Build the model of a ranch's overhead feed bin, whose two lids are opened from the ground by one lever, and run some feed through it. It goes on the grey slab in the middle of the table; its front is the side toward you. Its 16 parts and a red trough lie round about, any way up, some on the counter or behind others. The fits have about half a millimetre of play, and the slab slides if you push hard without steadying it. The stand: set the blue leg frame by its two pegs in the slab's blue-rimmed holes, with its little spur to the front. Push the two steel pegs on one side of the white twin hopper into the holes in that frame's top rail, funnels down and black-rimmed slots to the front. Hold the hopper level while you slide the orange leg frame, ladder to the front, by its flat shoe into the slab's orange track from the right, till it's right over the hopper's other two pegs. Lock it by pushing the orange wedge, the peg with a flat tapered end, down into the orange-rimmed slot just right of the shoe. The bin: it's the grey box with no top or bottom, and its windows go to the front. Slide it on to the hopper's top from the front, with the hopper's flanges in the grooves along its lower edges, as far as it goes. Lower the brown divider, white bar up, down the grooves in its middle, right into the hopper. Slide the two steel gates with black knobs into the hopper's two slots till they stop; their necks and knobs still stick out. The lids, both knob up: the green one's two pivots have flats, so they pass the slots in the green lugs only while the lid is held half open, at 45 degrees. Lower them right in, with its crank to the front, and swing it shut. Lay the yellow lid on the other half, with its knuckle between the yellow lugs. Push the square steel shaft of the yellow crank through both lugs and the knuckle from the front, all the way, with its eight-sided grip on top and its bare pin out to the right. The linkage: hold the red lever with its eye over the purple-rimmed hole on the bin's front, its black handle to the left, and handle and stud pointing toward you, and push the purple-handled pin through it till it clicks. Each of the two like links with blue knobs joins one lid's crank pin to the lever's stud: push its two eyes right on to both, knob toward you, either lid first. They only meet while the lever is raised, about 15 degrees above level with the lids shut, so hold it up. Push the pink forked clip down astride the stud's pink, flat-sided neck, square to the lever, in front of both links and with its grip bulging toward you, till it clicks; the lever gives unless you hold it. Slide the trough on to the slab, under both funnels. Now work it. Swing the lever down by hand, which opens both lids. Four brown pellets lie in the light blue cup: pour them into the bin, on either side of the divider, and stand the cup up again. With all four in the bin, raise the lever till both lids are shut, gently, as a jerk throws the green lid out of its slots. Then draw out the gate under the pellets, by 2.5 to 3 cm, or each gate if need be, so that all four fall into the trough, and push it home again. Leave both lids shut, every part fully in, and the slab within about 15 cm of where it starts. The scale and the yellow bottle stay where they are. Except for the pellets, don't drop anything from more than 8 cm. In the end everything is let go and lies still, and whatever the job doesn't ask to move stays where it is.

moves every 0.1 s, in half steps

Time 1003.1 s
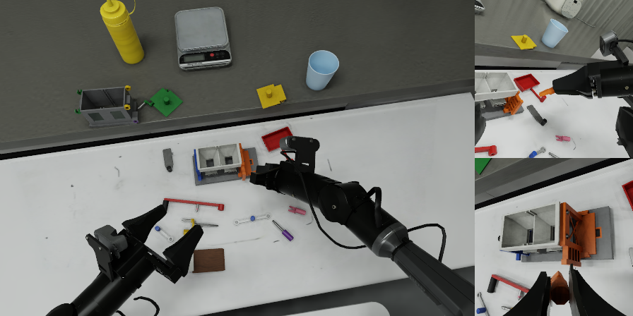C568 R513664310448571547585549521012 L476639276559523577576453456098

R507510532506472475490 L463514527509492542500
R507508532506470477490 L461514528509490542500
R507508532506470477490 L456514532510490540500
R507508532505470479490 L452514533510488540500
R505506529503470478490 L450514535509488542500
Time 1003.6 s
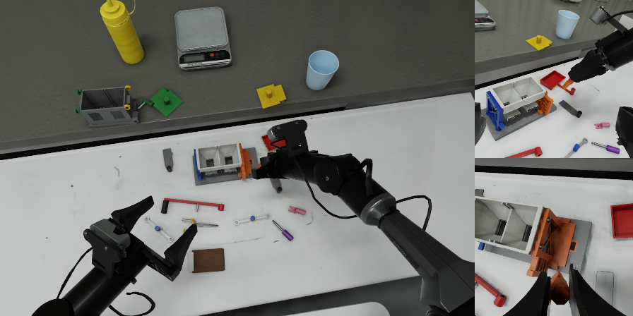C568 R516670317455580540586527544012 L472639278554530578584483448098

R500508526503468480490 L450516536508486538500
R496508526503468480490 L449516538507486533500
R484510522503466482490 L456516533501484518500
R477512519501464484490 L463514527499484508500
R471516514500464486490 L468514523496482501500
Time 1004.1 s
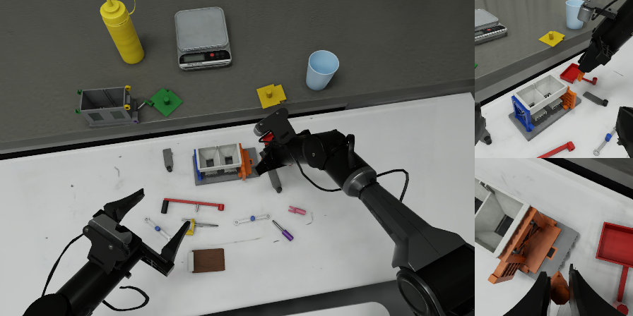C568 R516676325462587532574508567012 L468640281550534579584502446098

R468518511498464486490 L472512522494482499500
R474504500497478493490 L474512522494482497500
R475502494496482497490 L474512522494482497500
R476500488496486499490 L477508519494484497500
R476498488496488501490 L482504511496488497500
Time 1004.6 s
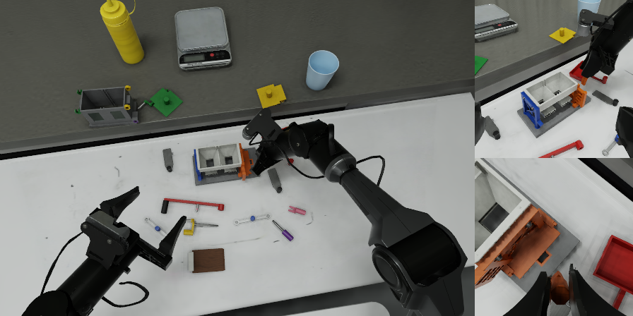C568 R514683328467591526562500578012 L466641283546536581587501450098

R476496488495490503490 L491502507498494498500
R476490488495494505490 L495500503
R475484490495496505490
R476484486495498507490
R476484484494500509490
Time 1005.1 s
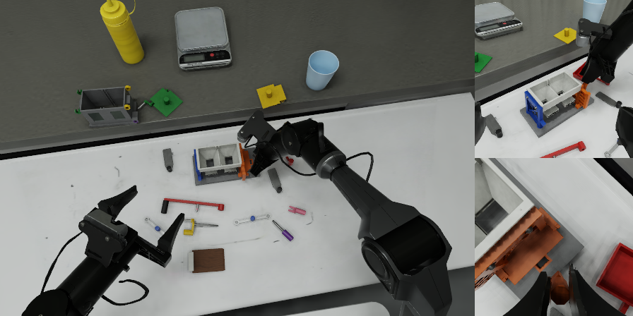C568 R513688329469592523556498582012 L465642284544536582588500453098

R477486482496502512490
R477482482496502512490
R478480484496504512490
R480480483494504511490
R480480483494504511490
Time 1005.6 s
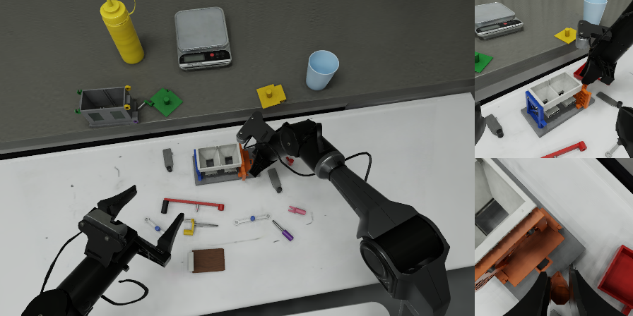C568 R512688329469592523556498583012 L464642284544536582588500453098

R480480483494504511490
R480480483494504511490
R484480485496504510490
R490482488497502508490
R495484491
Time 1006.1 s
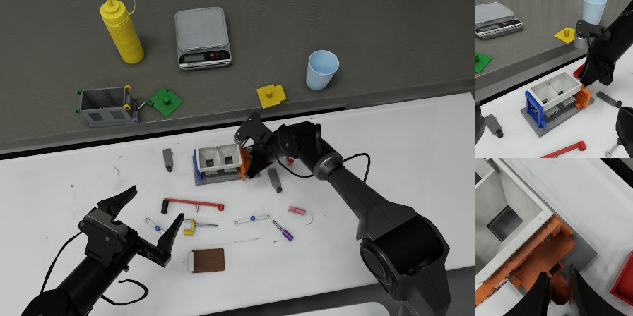C568 R510687327466591522556501582012 L465642284544536582588500453098

R499488496
R502494498
hold
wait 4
R502504500
R502506502500502500490
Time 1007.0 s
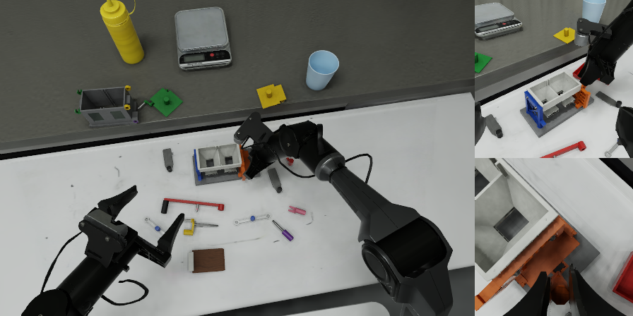C568 R510686326465591521557502582012 L465642284544536582588500452098

R502510502
R501510504
R499508504
R499506506
R499504508
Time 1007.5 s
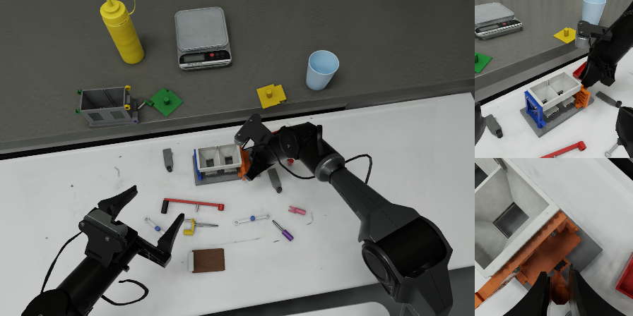C568 R510687326466592521557503582012 L465642284544536582588500452098

R499504508
R499504508
R499504508
R499504506
R499504504
R500504502
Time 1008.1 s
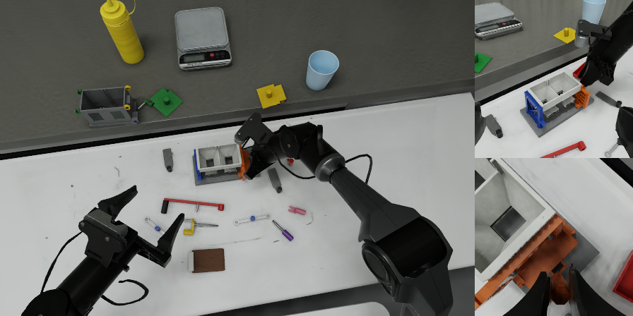C568 R510687326465591522557502582012 L465642284544536582588500452098

R500504500
hold
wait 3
R500502500
R498504500
R498506500502502500490
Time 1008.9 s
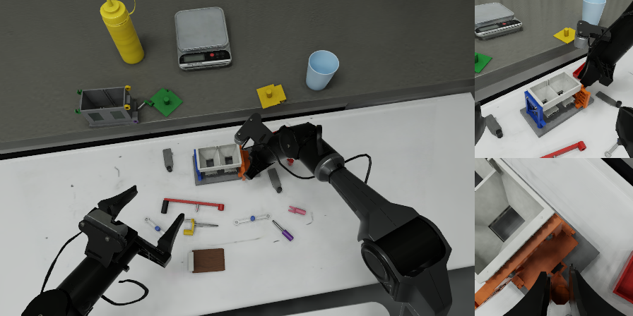C568 R510688327465591522558502582012 L465642284544536582588500452098

R498506500
R498506498
R498506498
R499508496
R499510496
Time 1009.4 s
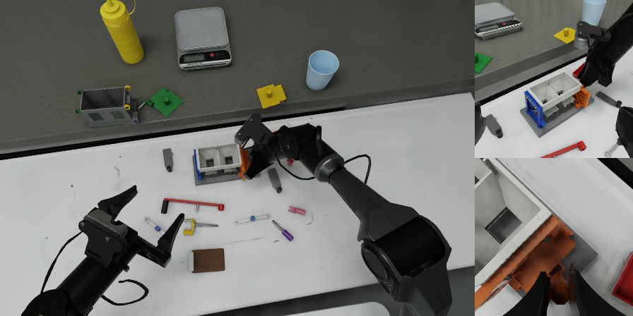C568 R510688327465591523558502581012 L465642284544536582588500452098

R499510496
R499512496
R496512497
R494512497
R494512497
R492512497
R490512496
R490512496
R492512499
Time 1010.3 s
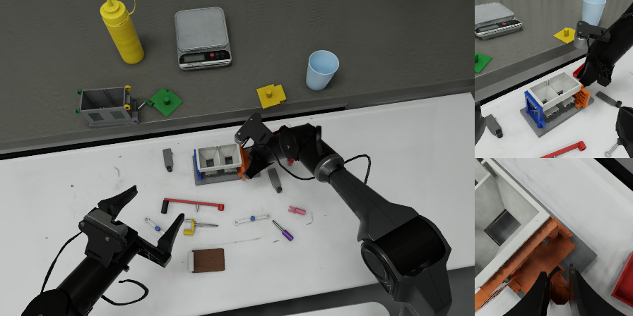C568 R509688327465591524559502581012 L465642284544536582588500452098

R492512499
R494512499
R496512499
R496512499
R498510500
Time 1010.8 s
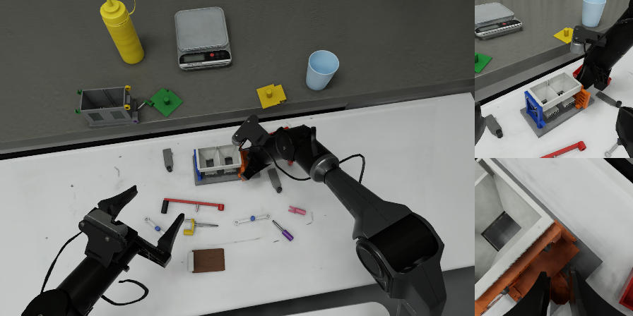C568 R508691327465591523558502581012 L465642284544536582588500452098

R500496502502498498490
R500494502
R499494504
R499494504
R502496502
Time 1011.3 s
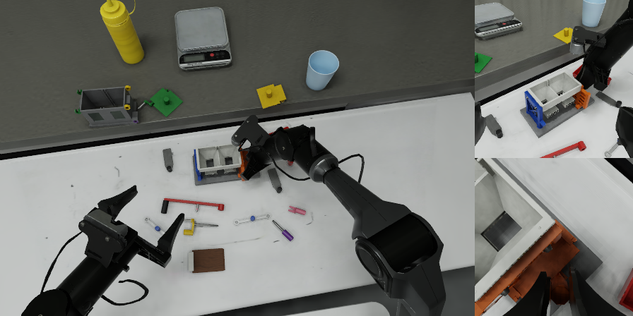C568 R508691327466591523558501581012 L465642284544536582588500452098

R502498502
R502500500
R502502498
R502502500
R502502502
R502504502
R502504502
R502506502
R502508502
R502510502502502498490
R502510502
R504514501500500498490
R507518497498500498490
R507522495
R507526493497500495490
R507526493
R507526493
R507526493
R507526493
R507526493
R507526493
R507526493
R507526493
R507522495
R507518495
R507514495498500498490
R505512497
R505510497498500500490
R504506499
R504502499500500500490
R504500501
R504502501
R504504501
R504504503
R504504503
R504506501
R504506501
R504506499
R505508497
R504508499
R504510499
R504512499
R504514501
R504516499
R507520497
R507522495498500498490
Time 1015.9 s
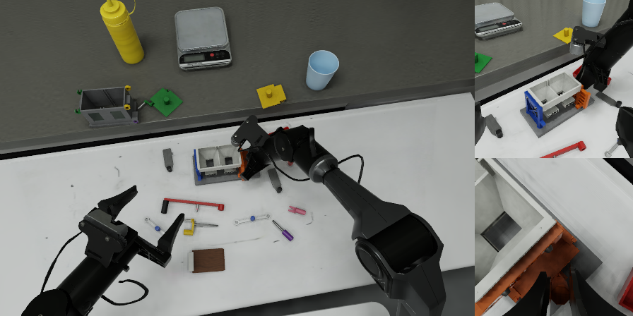C568 R508691327466591524558501581012 L465642284544536582588500452098

R509526493
R509530491494500497490
R510532489493500495490
R510532489495500495490
R510530489495500495490
R510532489495500495490
R510530489495500495490
R510530489492500497490
R510530489492500497490
R510532489495500495490
R510532489495500495490
R509528491494500497490
R507524493
R507520493
R507518495496500497490
R507514495
R505512497498500498490
R505508497
R505506497498502500490
R504504499
R502500498
R504502499
R504504499
R505506497
R505506497
R504506499
R502506500
R502506500
R502506502
R502508500
R504510501
R504512501
R502512500
R502514500
R504516499
R505518497
R507522495
R507526493496500497490
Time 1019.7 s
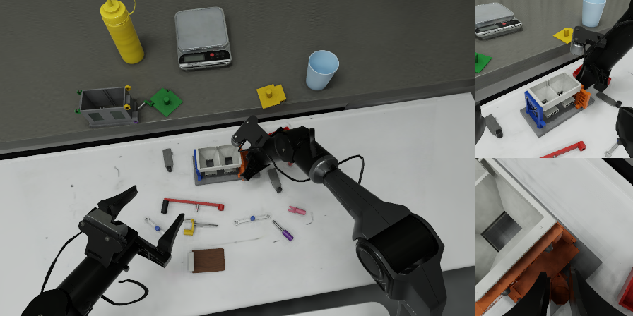C568 R508691327466591524558500581012 L465642284544536582588500452098

R508530491494500497490
R510532489493500495490
R510536487493500495490
R510536487493500495490
R510534487493500495490
R510536487493500495490
R510536487493498495490
R510534487493498495490
R510536487493500495490
R510536487493500495490
R510536487493500495490
R510530489493500495490
R508524491495500495490
R508522491494500497490
R508518491494500497490
R506514491
R505510493
R505506493496500497490
R505502495
R503498494
R503494496
R503490496498500500490
R503486496
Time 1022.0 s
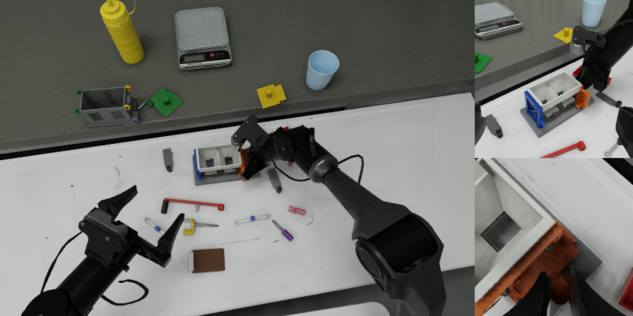C568 R508691327466591524558501581012 L465642284544536582588500452098

R500484498
R500480498502500500490
R500476498
R500476498
R500476498
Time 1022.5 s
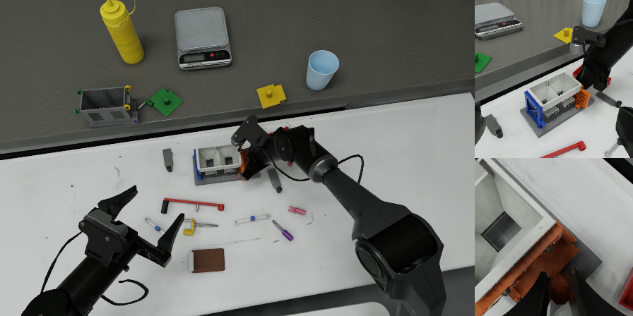C568 R508691327466591523558501581012 L465642284544536582588500452098

R500476498
R500476498
R500476500
R500478500
R500484500
R498490502
R498496502
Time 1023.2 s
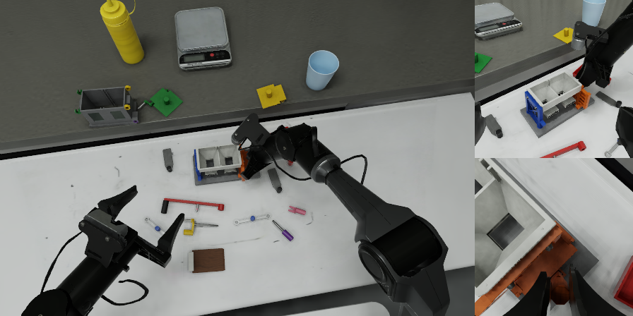C568 R508688327466591524558500581012 L465642284544536582588500452098

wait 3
R502502498
R505502495
R505502493
R508504489500502500490
R507506493
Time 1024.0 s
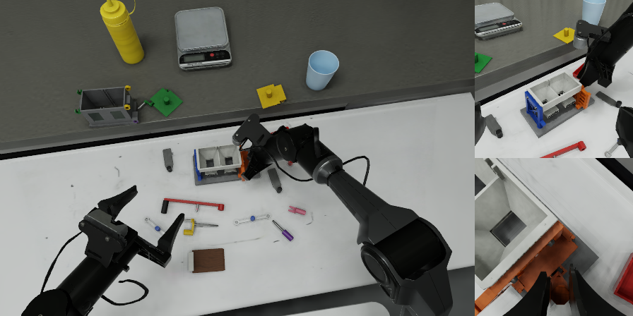C568 R509687326466591524558500581012 L465642284544536582588500452098

R505508495
R502506498
R502506498
R502508498
R502508498
